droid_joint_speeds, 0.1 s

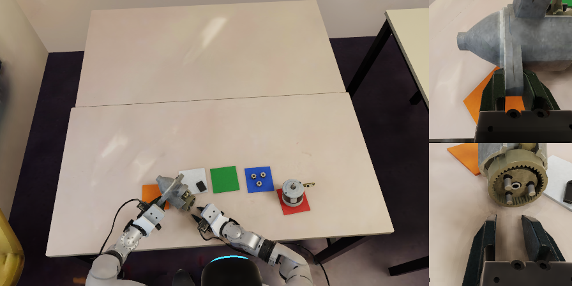R joints -36 -18 58 9 36 13 -8, 305 87 10, 58 73 -36, 78 -62 -1, 26. L joints -52 77 -101 14 -57 -44 5, 338 202 57, 83 -45 -32, -55 -70 -45, 16. Camera -18 41 1085, 48 -2 -88, -5 -100 0

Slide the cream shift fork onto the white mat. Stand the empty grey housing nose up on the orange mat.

[-0.13, 0.21, -0.01, 0.30, -0.02, -0.03, 0.03, 0.69, -0.07, 0.16, 0.01, -0.25, 0.89, 0.10, 0.78, 1.00]
